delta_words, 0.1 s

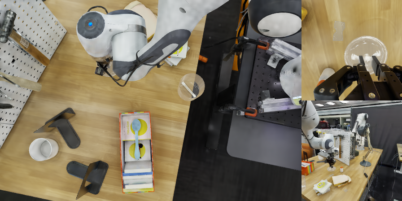R -157 1004 270, -2 100 -1, -32 -1 -95, 20. Camera 1063, 0 99 13, 100 0 0

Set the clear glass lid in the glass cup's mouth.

R right 31 up 69 near 7 tipaway 1 cw 4 close 20
